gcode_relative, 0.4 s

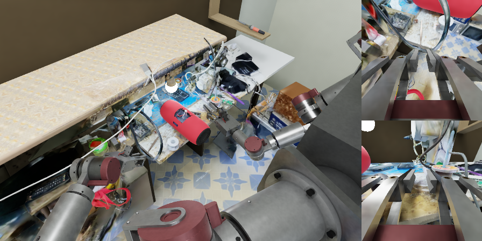R 517 -216 20, 97 -23 -5, -23 -97 0, 25. L 483 233 56, 26 -62 -74, -92 -39 0, 17. Camera -15 476 845, 50 -46 -73, -68 -73 0

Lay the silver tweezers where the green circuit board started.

T1 G91 G1 X-2.7 Y-13.4 Z-0.5 A0.0 B0.0 C-2.2 S25.3
T2 G91 G1 X0.0 Y0.0 Z0.0 A0.0 B0.0 C0.0 S18.9
